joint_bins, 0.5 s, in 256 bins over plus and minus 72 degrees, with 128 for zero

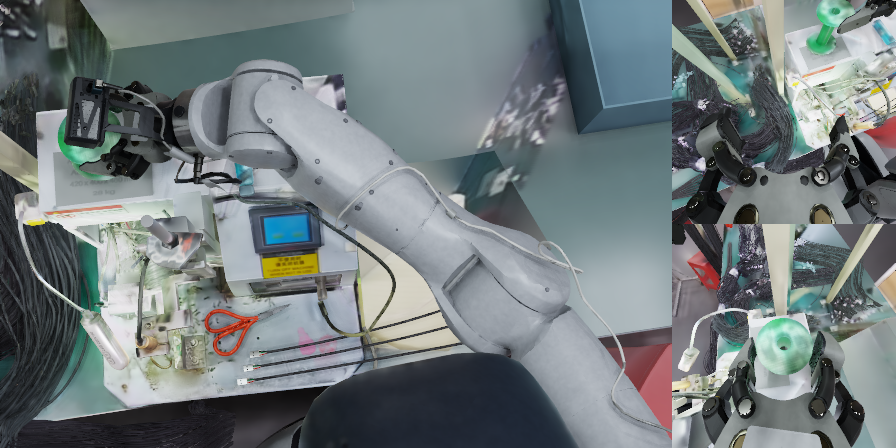R joints -16 -105 38 -46 -43 -30 40, 518 280 338, 19 87 -45, 98 -20 1, 77. L joints 103 -53 -146 -119 11 -32 -79, 354 454 360, 76 -31 -57, -37 -93 1, 121. Camera 186 39 1286, 19 -3 -98, -16 -99 0

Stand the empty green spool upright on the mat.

131 128 130 126 131 129 133 127 128 128 128 128 128 128 128 255
